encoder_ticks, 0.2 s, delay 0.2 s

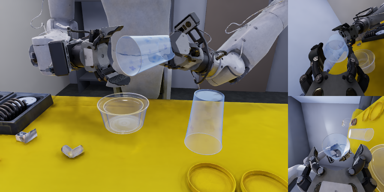R joints -97 -76 74 -109 10 -4 49, 323 32 198, 37 92 10, 7 7 -99, 120. L joints 73 -29 -14 -106 79 41 53, 255 104 199, 54 -77 34, -52 -62 -58, 70. Camera 791 125 312, -91 -10 -40, -11 99 0
943,1183,2888,802,2163,2000,2605,120,2881,1717,1893,847,2950,2511,2653,70

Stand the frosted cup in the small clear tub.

967,1157,2862,819,2147,2013,2591,79,2909,1714,1859,846,2963,2498,2650,29
